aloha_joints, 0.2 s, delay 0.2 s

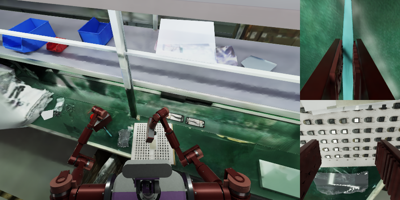R joints 142 -105 -113 -79 25 123 136, 423 23 122, 3 23 -97, -100 8 -1, 45. L joints 42 76 -58 -79 -35 114 -73, 536 393 40, -1 1 -100, 69 -72 -1, 7. Camera -78 -19 1217, 62 1 -79, -1 -100 -2
[0.738, 1.321, -1.018, -1.375, -0.616, 1.996, -1.276, 0.08, 2.485, -1.833, -1.972, -1.384, 0.430, 2.141, 2.378, 0.49]

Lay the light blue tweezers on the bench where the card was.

[0.733, 1.462, -1.032, -1.465, -0.588, 2.133, -1.599, 0.00, 2.481, -1.833, -1.977, -1.384, 0.429, 2.141, 2.379, 0.48]
